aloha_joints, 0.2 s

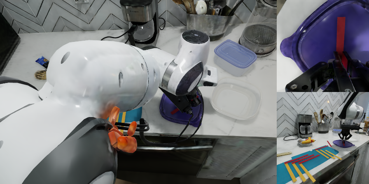R joints -19 -3 -4 -138 2 136 18, 452 -183 16, 1 1 -100, 67 75 1, 11. Camera 27 -191 702, 53 25 -81, 26 -96 -12
[-0.325, -0.054, -0.068, -2.401, 0.029, 2.368, 0.314, 0.13]

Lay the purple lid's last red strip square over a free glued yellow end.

[-0.316, -0.105, -0.058, -2.395, 0.016, 2.309, 0.349, 0.00]
